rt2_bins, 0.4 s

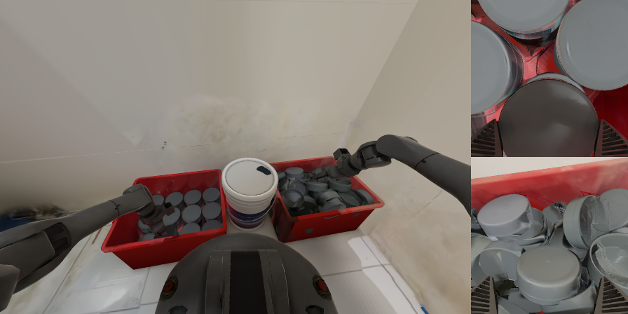R 609 -477 372, 47 -4 -88, -6 -100 1, 119. L 403 416 158, 0 -1 -100, -72 -69 0, 114. Base. Camera 41 26 983, 79 0 -62, 0 -100 -1

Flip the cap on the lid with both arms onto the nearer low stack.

0 128 128 128 128 128 128 0 127 128 116 128 129 128 21 128 128 128
